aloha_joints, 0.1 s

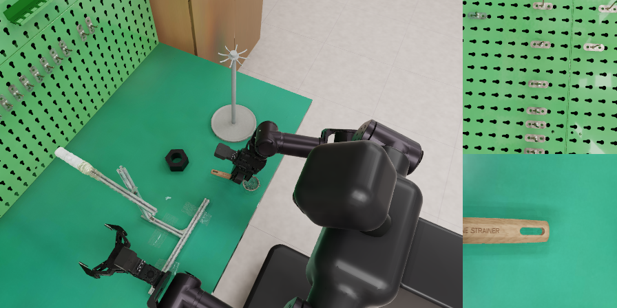R joints -9 -27 19 -93 -54 70 -29, 427 -246 48, 36 4 -93, 15 -99 2, 23. L joints -6 6 0 -92 7 4 3, 631 264 327, 100 5 7, 4 -100 4, 112. Camera 125 341 1323, 24 -46 -86, -88 -47 0
[-0.113, 0.107, 0.006, -1.611, 0.128, 0.072, 0.046, 1.00, -0.163, -0.471, 0.336, -1.629, -0.939, 1.215, -0.512, 0.20]

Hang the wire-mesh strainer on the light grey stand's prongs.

[-0.113, 0.107, 0.006, -1.611, 0.128, 0.072, 0.046, 1.00, -0.046, -0.503, 0.258, -1.794, -0.950, 1.153, -0.578, 0.00]
